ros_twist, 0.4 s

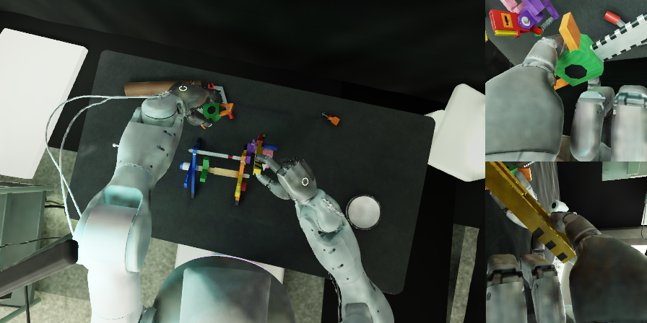R 423 -18 283, 29 87 -40, -81 0 -59, 16, tips -46 -84 196, -44 -107 196, -27 -79 96, -7 -82 91, 12 -87 82. L 545 134 221, -20 -29 -94, 96 12 -24, 41, tips -54 70 196, -54 124 197, -26 78 96, -7 82 92, 11 86 82. Camera 381 10 1287, 4 1 -100, 16 -99 0

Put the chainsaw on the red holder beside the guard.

right_twist: {linear: {x: 0.010, y: 0.002, z: -0.013}, angular: {x: -0.01, y: 0.01, z: 0.00}}
right_gripper: {position: 0.000}
right_thumb: {thumb_x: 0.000, thumb_y: 0.000, thumb_z: 0.000}
right_index: {index_x: 0.000, index_y: 0.000, index_z: 0.000}
right_middle: {middle_x: 0.000, middle_y: 0.000, middle_z: 0.000}
right_ring: {ring_x: 0.000, ring_y: 0.000, ring_z: 0.000}
right_little: {little_x: 0.000, little_y: 0.000, little_z: 0.000}
left_twist: {linear: {x: 0.001, y: -0.001, z: 0.000}, angular: {x: 0.00, y: 0.00, z: 0.00}}
left_gripper: {position: 0.000}
left_thumb: {thumb_x: 0.000, thumb_y: 0.000, thumb_z: 0.000}
left_index: {index_x: 0.000, index_y: 0.000, index_z: 0.000}
left_middle: {middle_x: 0.000, middle_y: 0.000, middle_z: 0.000}
left_ring: {ring_x: 0.000, ring_y: 0.000, ring_z: 0.000}
left_little: {little_x: 0.000, little_y: 0.000, little_z: 0.000}
